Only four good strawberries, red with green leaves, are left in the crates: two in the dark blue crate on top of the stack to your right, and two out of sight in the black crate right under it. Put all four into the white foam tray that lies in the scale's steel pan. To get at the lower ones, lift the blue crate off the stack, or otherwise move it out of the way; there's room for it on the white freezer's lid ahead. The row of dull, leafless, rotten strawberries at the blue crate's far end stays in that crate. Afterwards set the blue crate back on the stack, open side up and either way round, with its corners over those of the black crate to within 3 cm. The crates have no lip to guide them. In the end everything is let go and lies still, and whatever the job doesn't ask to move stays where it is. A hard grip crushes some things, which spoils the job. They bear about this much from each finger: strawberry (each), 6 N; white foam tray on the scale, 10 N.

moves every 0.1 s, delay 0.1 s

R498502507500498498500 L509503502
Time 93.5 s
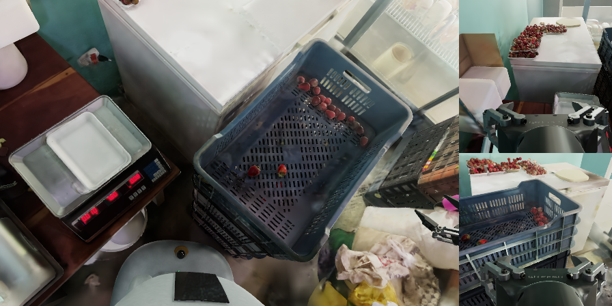C569 R660659277468557576592498540102e629633155 L372621302545556570583504444102e376607175

R497503513499496496500 L518506503499501501500
R496504521499493494500 L528511504
R497504526500491493500e519481517 L533512505500502502500
R498505527500490493500e520479519 L536514504500503502500
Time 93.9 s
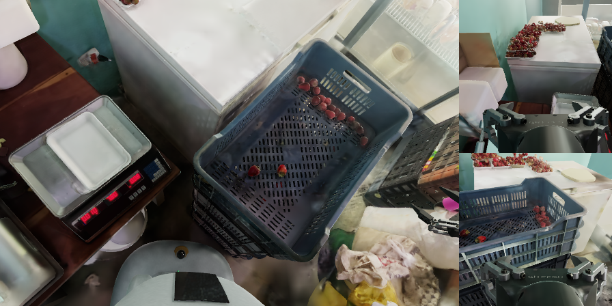C569 R658659284466559573587490548102e633631159 L381625305544557569582505444102e377609174

R499507525500490493500 L537513505501503501500
R500505525501490493500 L536514505501503501500
R501504526501490494500 L535514504501503501500
R502502527501490493500 L535513505501503500500
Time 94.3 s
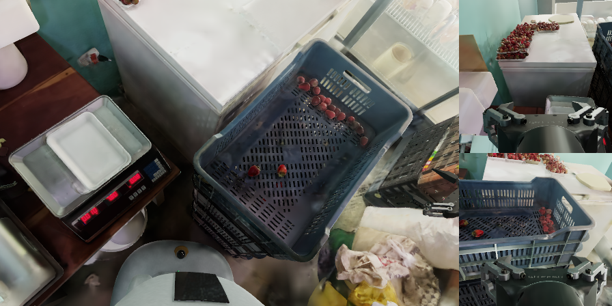C569 R657662295462562569578481560102e640624169 L395630308546557569580507441102e378611173

R502501527501490493500 L536513505
R502501526501489493500e516481531 L536513505501502500500e501500497
R503501526501489493500e515480533 L536513505502503499500e501498498
R504502525500489493500 L534514504
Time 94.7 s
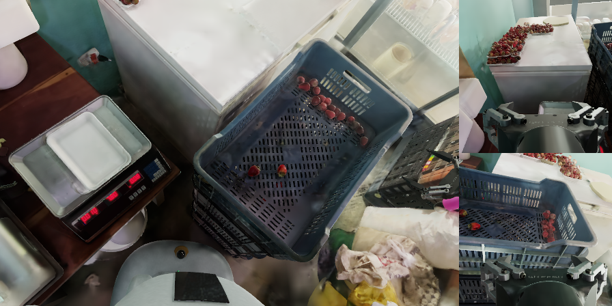C569 R658662305458564564564472571102e646618181 L409635312548555569579508439102e378613173

R503501525500489493500 L535514504500501498500
R503501525501489493500 L537512505500502497500
R503500523501489493500 L536513505500502497500
R504501522500489492500 L535512505e497494506
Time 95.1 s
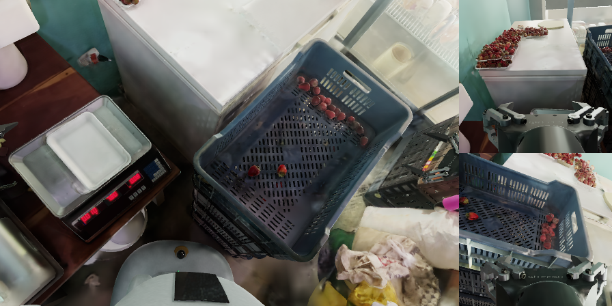C569 R658662315454568558548464580102e650611196 L422640315550552569579506438102e377614175

R503500522499489492500 L536512505500501498500e496492508
R502500521499489492500 L537513504499502498500
R502499520499490491500 L537513504498501498500
R502499518499490491500 L536511505499501498500
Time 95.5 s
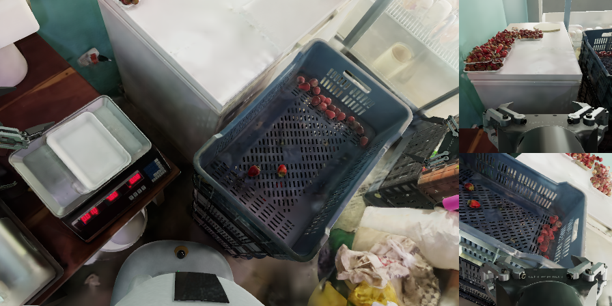C569 R658661324454573550530460587102e651606210 L436645318552551568579503438102e375613179

R500498516498490491500 L536511504499502498500
R501499515497491490500 L536511504
R498497513497491490500 L536511504498501499500
R497496511497492490500 L537511503
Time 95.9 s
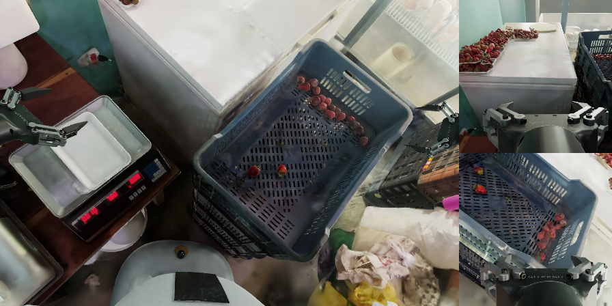C569 R658660330458581541511460591102e650602220 L450649321554551567578500438102e371613188

R496495509497492489500 L536511503498501500500
R495495507497492489500 L536511503
R491494505496493489500 L535511503498501501500
R491495502495493488500e496483507 L536511502497501501500
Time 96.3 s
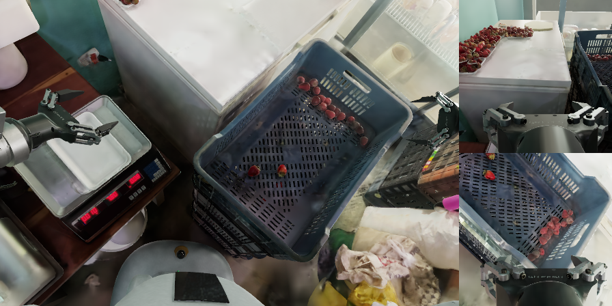C569 R657659332469589533496464593102e648598226 L463653324553553566578499438102e368612201

R489495501496493488500e496481505 L536511502497501501500
R491495499496494488500 L535512503497501501500
R490495497495494488500 L535512503
R489496496495494488500 L534512503498501501500
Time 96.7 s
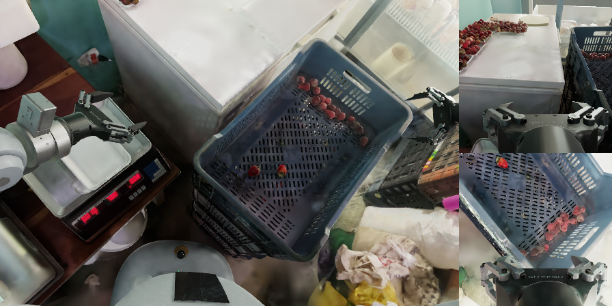C569 R654657331483595526482471594102e647592227 L478658327553555564578497438102e367610220

R488496495496494488500 L534512502497501502500
R488497493496495488500e496484498 L534511504497501502500
R488497492496494488500e496481498 L533511505497501502500
R490498491496494487500 L533511505497500502500
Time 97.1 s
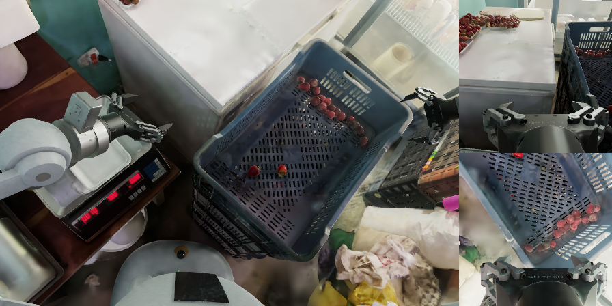C569 R650656329499598520471481594102e646588227 L492662329552560561577497437102e371608240

R490500490496494488500 L533511506e521487548
R489501489496493488500 L533512505498501502500e523484546
R491501489497492488500e496485494 L530512506497501503500
R492503489498491489500e496483492 L532510507497500502500
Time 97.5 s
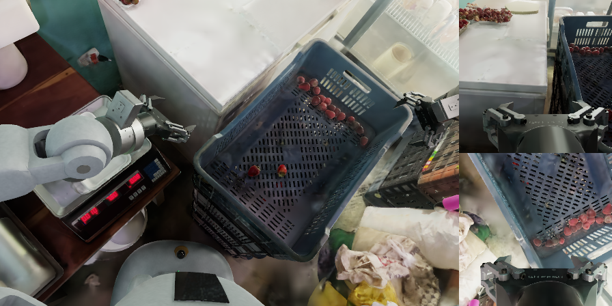C569 R647656324514598516460491591102e646585225 L506667331552563558577496436102e379605260

R496505488499491489500 L532511508498500502500
R496508489500490490500 L532510507498500502500
R497511489500489492500 L531511507497500502500e535490535
R498512489500488493500e501499485 L533510507498500502500e536489532
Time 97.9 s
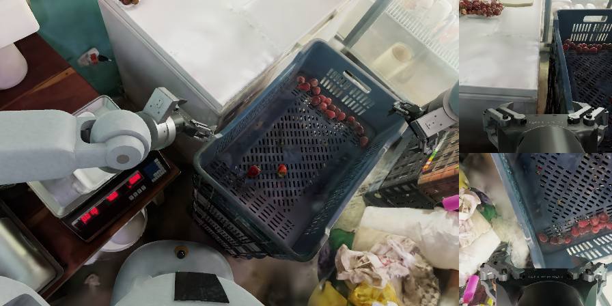C569 R647659320527594520447498585102e646583220 L520672333550567555576495436102e392603276

R499514491501488493500e502500483 L531510509498500503500
R502514491501489493500 L530511507497500503500
R499511493500493497500 L517506507
R499510495500494498500 L515505506
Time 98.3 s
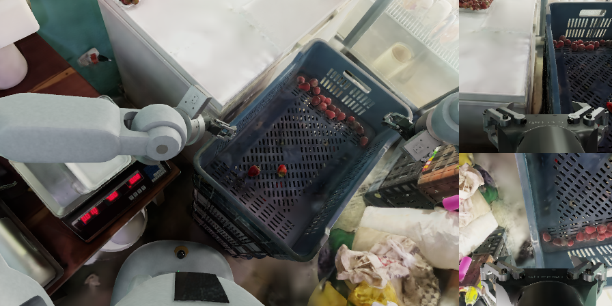C569 R648664317532592525435502576102e647585215 L531675335548570552576496436102e405600287

R502509498501493497500 L517506505499500501500
R501511496501493498500e501503490 L518506503498500502500e523493512
R500508497501495498500e500499492 L513504505e518492509
R501506497500496498500 L510503505500500501500
